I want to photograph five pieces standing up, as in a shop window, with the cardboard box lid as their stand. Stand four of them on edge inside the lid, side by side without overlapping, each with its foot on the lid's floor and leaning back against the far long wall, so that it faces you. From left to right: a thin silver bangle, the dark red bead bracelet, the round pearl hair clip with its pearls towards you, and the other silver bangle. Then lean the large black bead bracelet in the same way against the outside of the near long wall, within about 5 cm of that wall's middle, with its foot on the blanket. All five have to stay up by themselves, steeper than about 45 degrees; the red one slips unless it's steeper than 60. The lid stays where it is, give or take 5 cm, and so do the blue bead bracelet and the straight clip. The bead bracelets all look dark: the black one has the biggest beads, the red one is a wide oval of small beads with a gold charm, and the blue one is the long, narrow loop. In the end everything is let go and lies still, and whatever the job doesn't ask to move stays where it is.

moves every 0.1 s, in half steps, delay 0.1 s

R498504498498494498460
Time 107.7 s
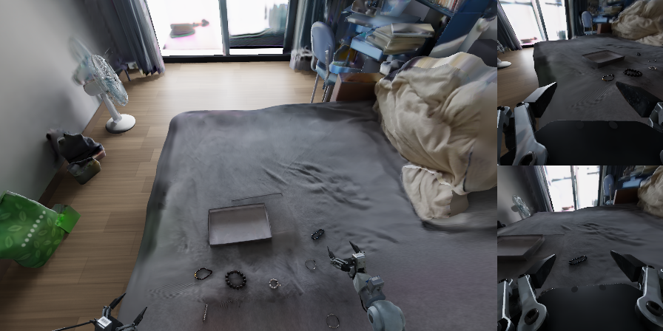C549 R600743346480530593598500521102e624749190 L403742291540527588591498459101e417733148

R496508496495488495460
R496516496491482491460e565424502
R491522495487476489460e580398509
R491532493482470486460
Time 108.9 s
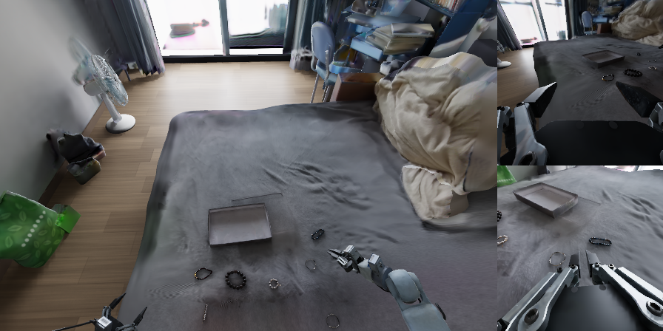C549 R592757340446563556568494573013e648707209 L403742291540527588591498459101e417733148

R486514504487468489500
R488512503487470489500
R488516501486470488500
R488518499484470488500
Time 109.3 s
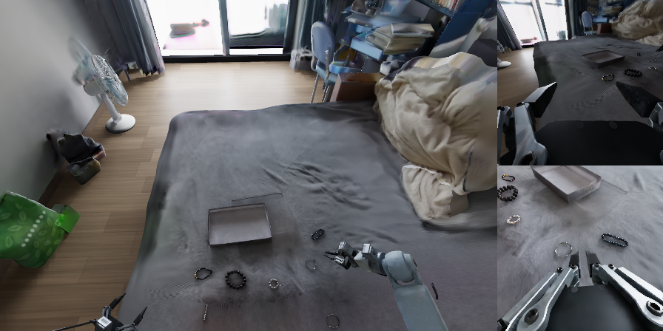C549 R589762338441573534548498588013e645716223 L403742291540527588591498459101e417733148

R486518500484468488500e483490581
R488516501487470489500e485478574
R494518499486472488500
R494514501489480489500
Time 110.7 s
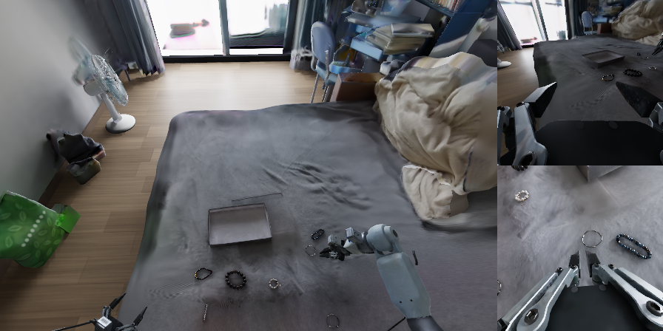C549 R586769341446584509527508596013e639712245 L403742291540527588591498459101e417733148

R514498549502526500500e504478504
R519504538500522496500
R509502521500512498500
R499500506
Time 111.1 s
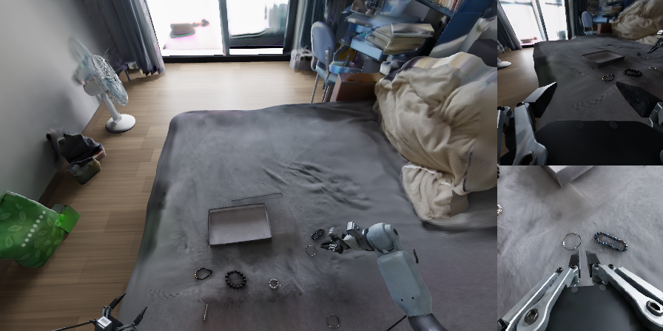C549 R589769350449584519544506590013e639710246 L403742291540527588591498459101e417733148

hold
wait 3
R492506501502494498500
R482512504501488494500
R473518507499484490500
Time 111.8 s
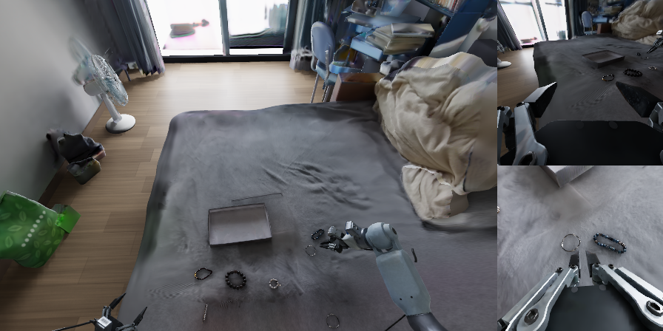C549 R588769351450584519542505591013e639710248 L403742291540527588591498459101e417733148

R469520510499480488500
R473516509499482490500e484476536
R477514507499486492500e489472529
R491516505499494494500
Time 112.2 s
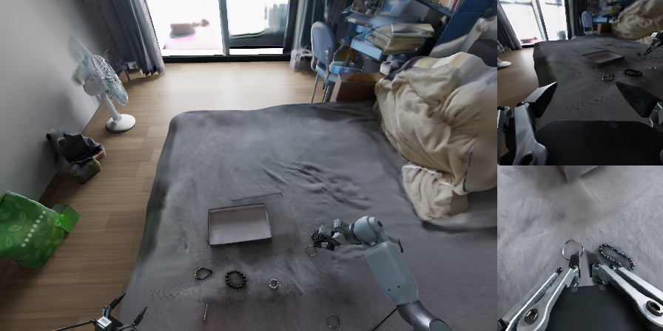C549 R582773352453588512530503595013e635708255 L403742291540527588591498459101e417733148

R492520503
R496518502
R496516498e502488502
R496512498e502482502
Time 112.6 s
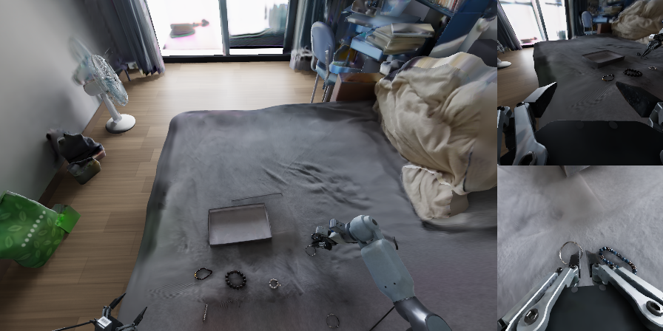C549 R580776353454588511529503596013e634707257 L403742291540527588591498459101e417733148

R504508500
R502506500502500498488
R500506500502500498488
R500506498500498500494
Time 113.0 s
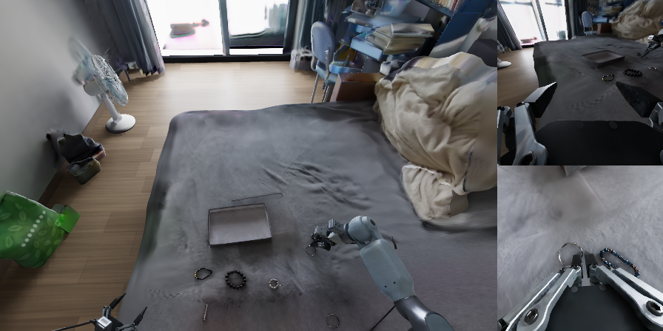C549 R579777354455589511529502596005e634705257 L403742291540527588591498459101e417733148

R502506498
R500482498e502480502
R498460496e506470501
R500444500
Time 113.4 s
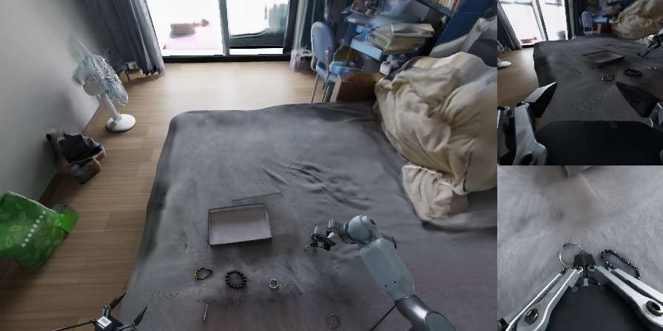C549 R579775353455588511528503596002e634703257 L403742291540527588591498459101e417733148

R498442498
R498468500
R500490500
R502500498
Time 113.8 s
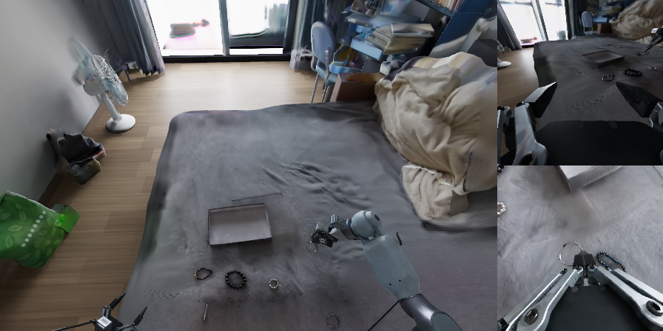C549 R579766353455588511528503596002e635700257 L403742291540527588591498459101e417733148

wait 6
R473496507508496499499
R446490516516490498499
R412484520524484497499
R392480527530480496499
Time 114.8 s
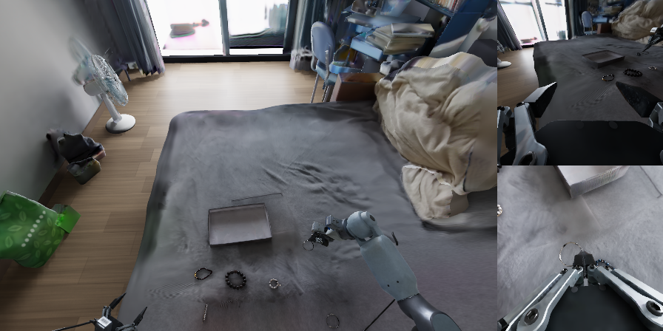C549 R572765356456588516525495597002e635700258 L403742291540527588591498459101e417733148

R380478526532478496499
R380478526534478496499
R380480524534478496499
R380482524532478496499
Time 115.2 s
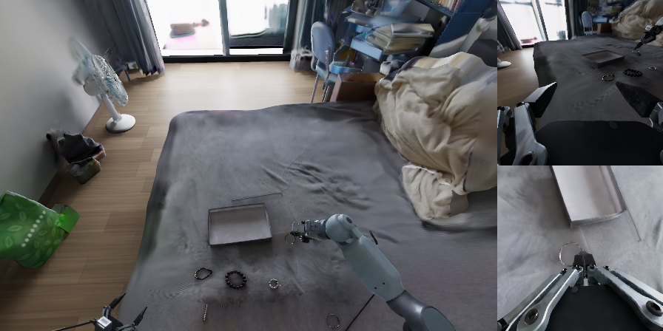C549 R550761362456584531511471595002e631702262 L403742291540527588591498459101e417733148

R380484524532478496499
R382486526534478496499
R382490524532478496499
R380494522532478494499
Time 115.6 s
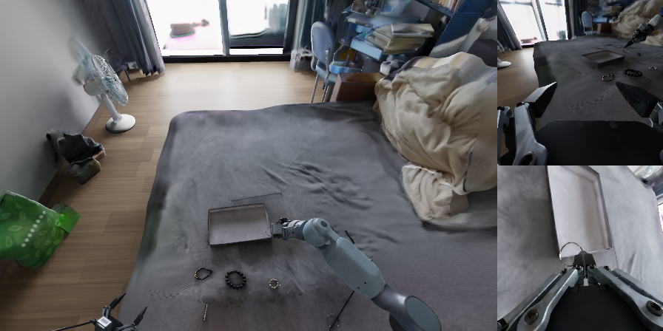C549 R527757369453576544495448585002e624704270 L403742291540527588591498459101e417733148

R382496524532478494499
R384500524532478496499
R386504527532480496499
R388508527530482496499
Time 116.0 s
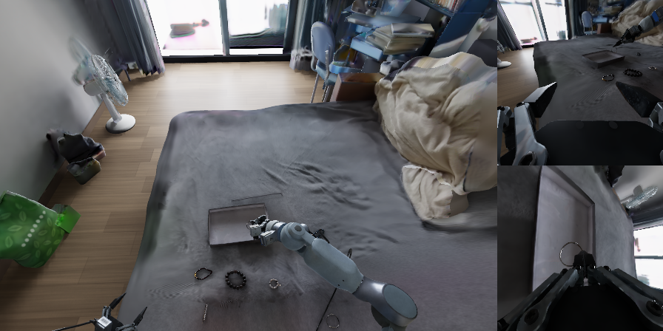C549 R503755375448566554481429568002e614707278 L403742291540527588591498459101e417733148

R386508525530480495499
R388510527532480494499
R389510531532480496499e423530529
R391514531530480495499e418532526
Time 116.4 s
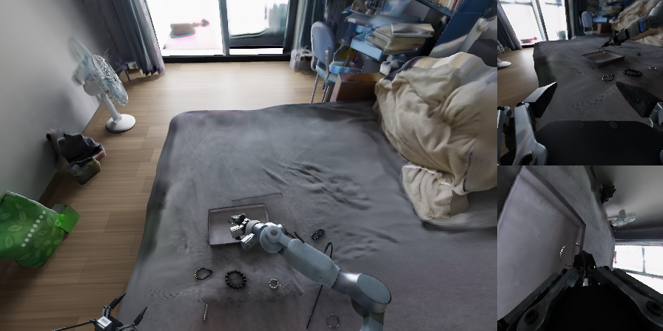C549 R479755381441554560470416545002e599710286 L403742291540527588591498459101e417733148

R405526545526484497499
R414536558524488497499
R457556565512496497499
R485558564
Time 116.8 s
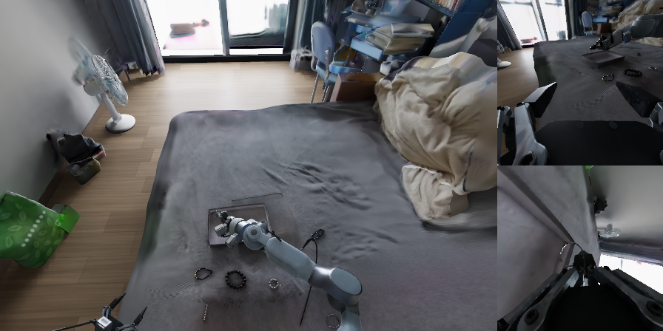C549 R459759390435544562464410525002e583715290 L403742291540527588591498459101e417733148

R507536545
R508516519
R500504502
hold
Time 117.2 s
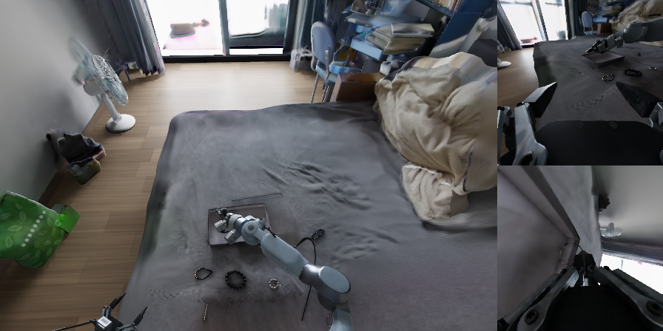C549 R459764397436544563463410525002e576717291 L403742291540527588591498459101e417733148

hold
hold
hold
hold
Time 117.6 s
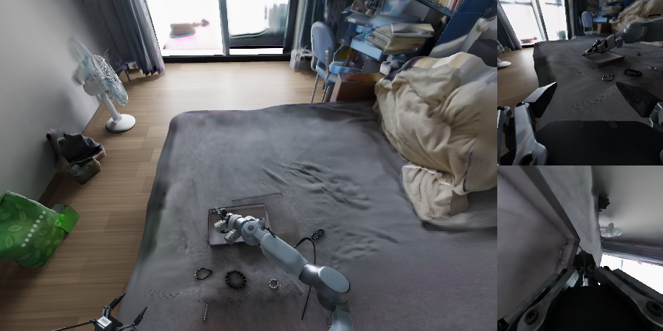C549 R459765397436544563463410525002e576717291 L403742291540527588591498459101e417733148

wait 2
R499506506
R499510510
R500514514
R500514514
R501510510
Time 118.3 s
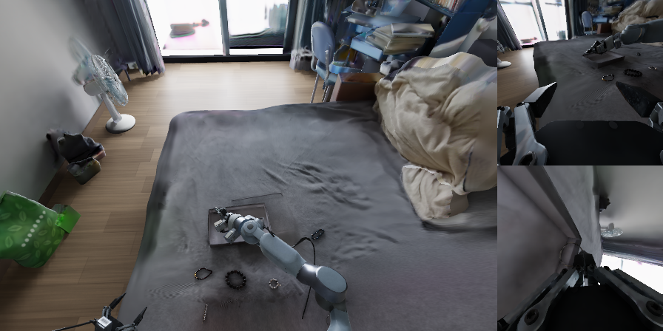C549 R458766399435544563463410525002e574717291 L403742291540527588591498459101e417733148

R502504504
R504502500498500500514
R506500497498500500512
R506500497500500500509
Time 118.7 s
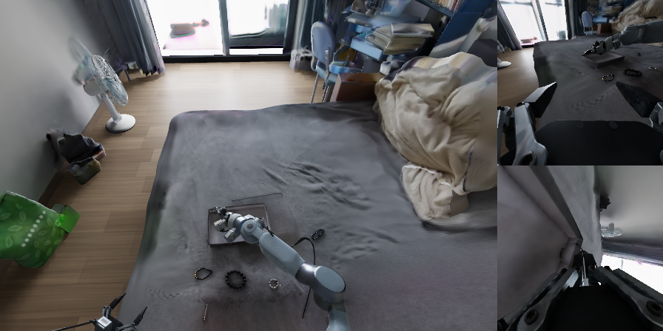C549 R458767399435544562463410525007e573718291 L403742291540527588591498459101e417733148

hold
hold
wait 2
R514490484498502500500
R527480469496502500500
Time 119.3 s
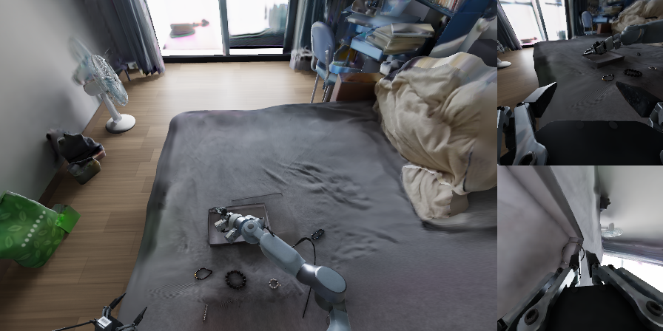C549 R459767398436544563463410525012e575717291 L403742291540527588591498459101e417733148

R519474453484500502505
R504470445474500501505
R493462442468502502500
R493464440464504502500
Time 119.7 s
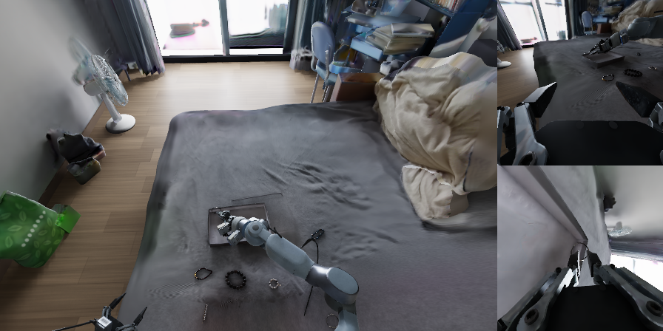C549 R463765389437553556464416539016e582715290 L403742291540527588591498459101e417733148

R493466440464504502500
R493468442464504502500
R493470444464504502500
R493474444464504500500
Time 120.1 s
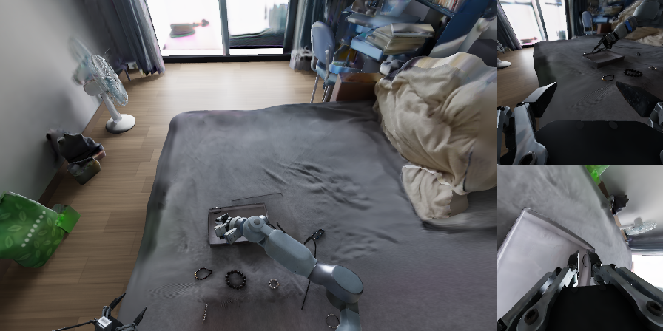C549 R463761376438567542466430563017e583711291 L403742291540527588591498459101e417733148

R491480443464504500500
R491484445462504502500
R496490446462506502500
R498496448464506500500
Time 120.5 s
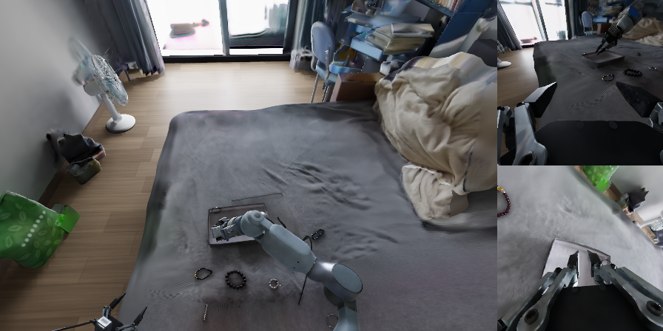C549 R462759363439576523469450581017e581709292 L403742291540527588591498459101e417733148

R495502444462504500500
R493506444462504500500
R496512446462506500500
R495518444462506502500
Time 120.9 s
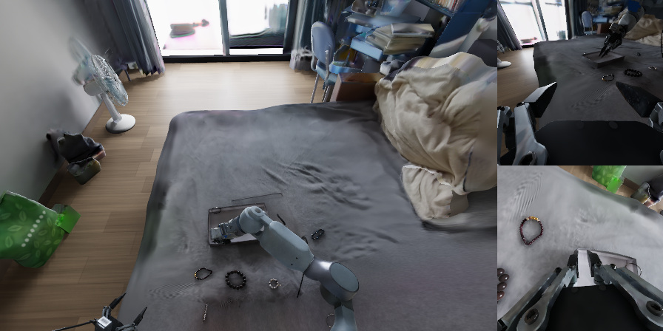C549 R461760350440580503472475593017e578709293 L403742291540527588591498459101e417733148

R497524442462506502500
R497526442460504501500e490500501
R495524442460504501500e490494503
R500528448464506498500
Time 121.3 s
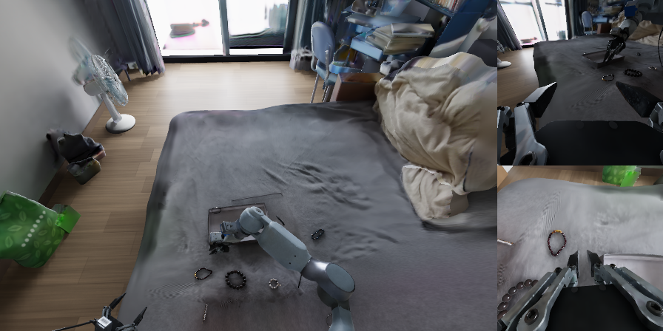C549 R460764337438576482475502597017e576712293 L403742291540527588591498459101e417733148

R501524456470504500500
R497522460474502499500
R498510480486502500500e496490502
R499504494e500484504
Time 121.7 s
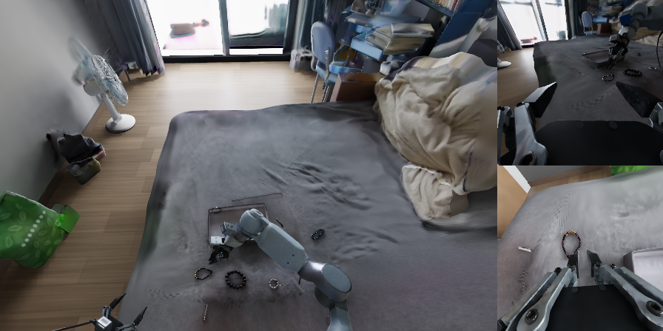C549 R459768329438572468478522595017e574713292 L403742291540527588591498459101e417733148

R505500505
hold
hold
hold
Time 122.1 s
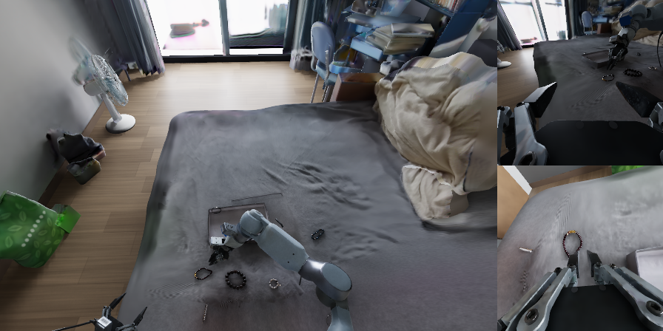C549 R460769329438572468478523595017e575712293 L403742291540527588591498459101e417733148

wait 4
R489510493498504500500
R476520487498508502500
R469524479496508502500
R471522477496508502500e504510496
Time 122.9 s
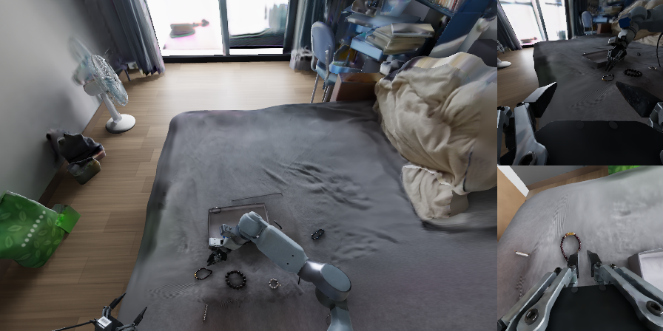C549 R457771328436571470482523596017e575714292 L403742291540527588591498459101e417733148

R476518485498506502500e502496500
R489522489
R493514495
R491510495
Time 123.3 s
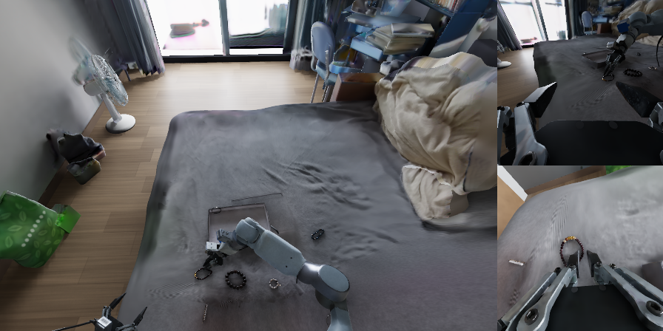C549 R453774325435570472485524596017e574714292 L403742291540527588591498459101e417733148

R494510497e496486504
R496508496e497480506
R502508502502500498483
R500508502502500498483
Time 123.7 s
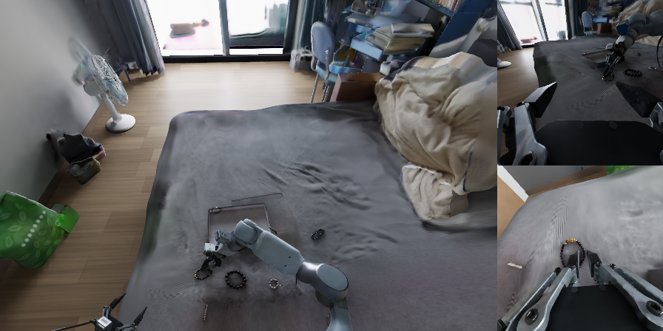C549 R451775324434570471484524596013e573713293 L403742291540527588591498459101e417733148

R500506500500500500491
R500506500
R502482502e503478506
R500460502e505462509
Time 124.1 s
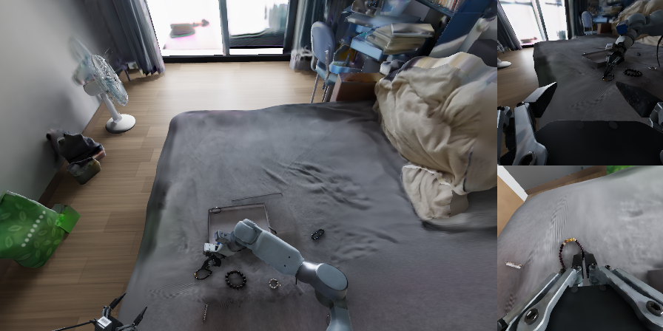C549 R451775324434570471484525596005e573712293 L403742291540527588591498459101e417733148

R503446508
R501444506
R500466502
R498484502
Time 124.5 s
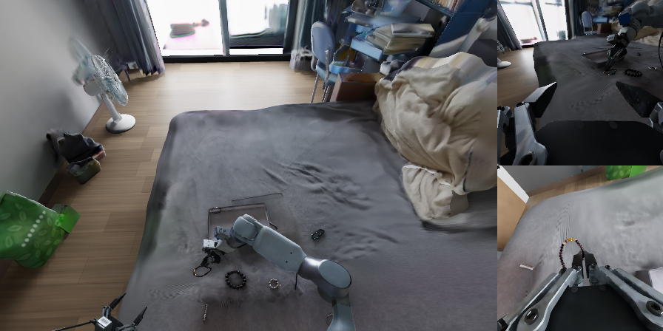C549 R451766325435570472485524596005e574706294 L403742291540527588591498459101e417733148

hold
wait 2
R508496513508500501496
R513492529518500502496
R522482546529500503496
